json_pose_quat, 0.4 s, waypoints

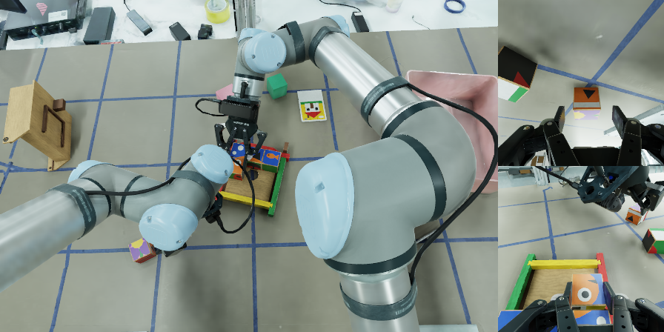R 520 37 68, -76 21 -62, 27 96 0, 45. L 327 230 64, -26 56 -79, -91 -42 0, 65. Camera 177 -20 801, 41 3 -91, -2 -100 -4
{"right": {"position": [0.520, 0.037, 0.068], "rotation": [0.432, -0.121, -0.892, -0.058], "gripper": 0.045}, "left": {"position": [0.327, 0.230, 0.064], "rotation": [0.175, -0.796, 0.510, 0.276], "gripper": 0.065}}

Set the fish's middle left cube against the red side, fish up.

{"right": {"position": [0.520, 0.037, 0.061], "rotation": [0.434, -0.122, -0.891, -0.057], "gripper": 0.005}, "left": {"rotation": [0.175, -0.795, 0.510, 0.277]}}
